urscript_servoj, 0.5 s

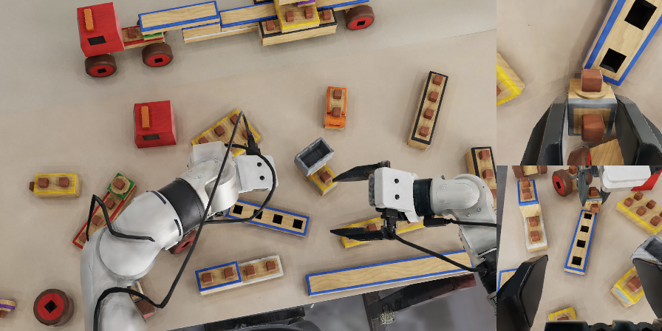R joints -28 -72 24 4 48 -2 66, 270 -133 107, 13 85 -50, 99 -12 6, 69. L joints -101 23 -100 25 -48 54 -51, 314 40 27, -1 -3 -100, -100 -6 1, 31. Camera 70 17 929, 31 -3 -95, -10 -100 0
servoj([-0.4896, -1.2601, 0.4244, 0.0697, 0.8356, -0.0327, 1.1543]) # right
rq_move(36) # right
servoj([-1.7610, 0.3996, -1.7473, 0.4358, -0.8301, 0.9396, -0.8966]) # left
rq_move(157) # left

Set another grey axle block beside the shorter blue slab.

rq_move(33) # right
servoj([-1.7557, 0.3990, -1.7478, 0.4379, -0.8300, 0.9388, -0.8916]) # left
rq_move(105) # left
